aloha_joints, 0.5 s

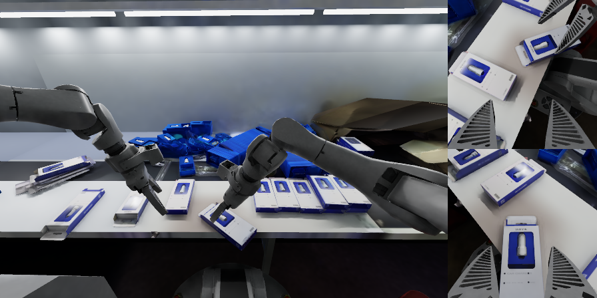R joints -31 -31 -58 -102 105 -76 -48, 254 32 70, 29 32 -90, 74 -67 0, 111. L joints -36 71 133 -110 -55 44 -41, 243 258 129, 14 -31 -94, -90 -43 1, 110. Base. Camera -242 26 593, 89 1 -47, 1 -100 -1
[-0.627, 1.234, 2.316, -1.922, -0.961, 0.769, -0.712, 0.91, -0.534, -0.542, -1.014, -1.788, 1.835, -1.328, -0.832, 0.92, 0.000, 0.000, 0.000]

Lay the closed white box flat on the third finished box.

[-0.639, 1.259, 2.316, -1.930, -0.966, 0.789, -0.700, 0.93, -0.424, -0.538, -1.136, -1.737, 1.873, -1.268, -0.800, 0.93, 0.000, 0.000, 0.000]
